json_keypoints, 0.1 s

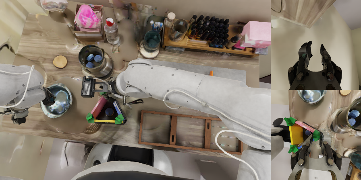R 321 164 167, -12 54 -84, 99 14 -5, 22. L 164 464 201, -42 49 -77, -78 -62 3, 26. Camera 223 24 913, 17 3 -99, 18 -98 0
{"right": {"points": [336.0, 100.0, 267.7, 300.4, 161.2, 168.6, 342.3, 167.2, 166.2]}, "left": {"points": [214.2, 405.3, 293.1, 146.2, 449.3, 201.6, 182.1, 478.0, 200.3]}}

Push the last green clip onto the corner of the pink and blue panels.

{"right": {"points": [335.3, 98.1, 260.9, 310.5, 159.4, 160.2, 330.3, 162.2, 159.1]}, "left": {"points": [214.2, 405.3, 293.0, 145.8, 449.1, 201.6, 182.4, 478.4, 200.2]}}
